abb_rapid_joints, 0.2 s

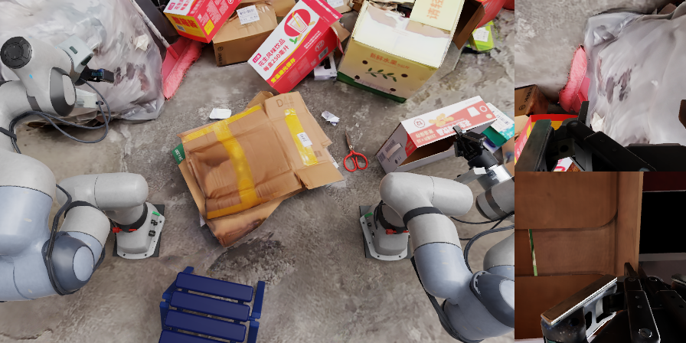R joints -10 -71 -97 -168 16 129 -26, 263 -676 263, 91 42 2, -1 -2 100, 4. L joints 4 -62 7 -158 2 126 9, 352 530 407, 49 0 -87, 1 100 1, 87. Camera -302 19 1228, 38 0 -92, 1 -100 0
T_ROB_R: MoveAbsJ [-10.5,-71.1,-96.6,-168.0,15.9,129.3,-25.6], vmax, fine, tool0;
T_ROB_R: g_MoveTo 4.0;
T_ROB_L: MoveAbsJ [3.9,-62.3,6.6,-158.0,1.8,125.6,8.8], vmax, fine, tool0;
T_ROB_L: g_MoveTo 87.3;

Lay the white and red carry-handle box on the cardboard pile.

T_ROB_R: MoveAbsJ [-11.5,-71.2,-93.5,-167.4,15.3,126.5,-24.6], vmax, fine, tool0;
T_ROB_R: g_MoveTo 0.0;
T_ROB_L: g_MoveTo 88.0;
